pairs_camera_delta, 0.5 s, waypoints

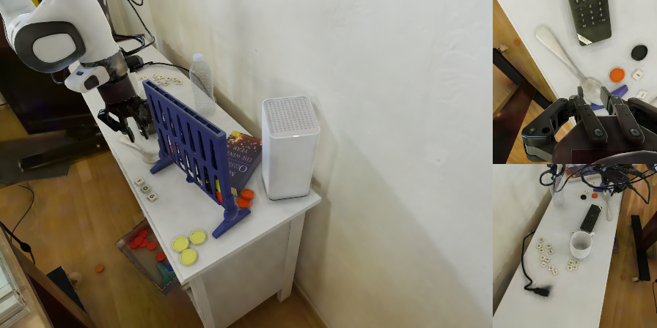R -280 -74 796, 16 74 65, 97 -23 3, 34. Camera 556, -3 -72 -69

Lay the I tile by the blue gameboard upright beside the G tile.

position x=+122 y=-27 z=+23 rotation rx=+1.2 ry=+20.9 rz=+27.2 grip=+1
